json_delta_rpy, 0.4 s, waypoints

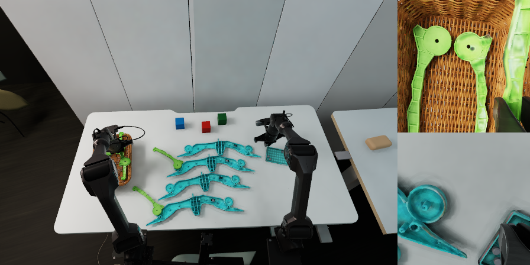R 455 -335 52, 2 -1 -100, 14 -99 1, 9. L 436 426 108, 24 0 -97, 21 -98 6, 16. Camera -147 49 1095, 56 -2 -83, -6 -100 -2

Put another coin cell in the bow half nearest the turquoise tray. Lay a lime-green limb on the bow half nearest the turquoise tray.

{"right": {"position": {"x": 14.7, "y": 73.7, "z": 4.7}, "rotation": {"roll": 0.8, "pitch": -0.7, "yaw": 29.4}, "grip": 0.00}, "left": {"position": {"x": 57.1, "y": -143.0, "z": -16.6}, "rotation": {"roll": -2.4, "pitch": 3.8, "yaw": 8.1}, "grip": 0.00}}
